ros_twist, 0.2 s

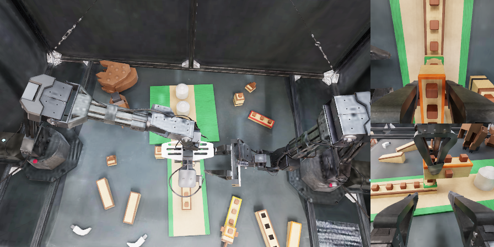R -7 -81 64, -1 97 -22, 100 1 0, 47. L -7 -13 83, 0 0 -100, -9 100 0, 31. Camera -260 -17 867, 44 2 -90, 8 -100 1

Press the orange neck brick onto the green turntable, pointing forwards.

right_twist: {linear: {x: 0.002, y: -0.001, z: 0.000}, angular: {x: 0.00, y: 0.00, z: 0.00}}
right_gripper: {position: 0.048}
left_twist: {linear: {x: -0.006, y: 0.000, z: -0.015}, angular: {x: 0.00, y: 0.00, z: 0.00}}
left_gripper: {position: 0.000}
